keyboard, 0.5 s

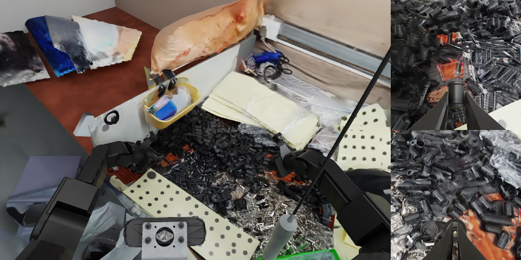R 298 771 597, -39 75 53, 82 2 57, 5. L -116 804 636, 67 63 39, 51 0 -86, 21. Camera 855, 2 71 70, 100 -3 0

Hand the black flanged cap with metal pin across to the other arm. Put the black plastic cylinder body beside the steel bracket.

R> a102 r31 s18 i4 q12 j4 x5 L> a47 r2 s16 q31 l1 x21
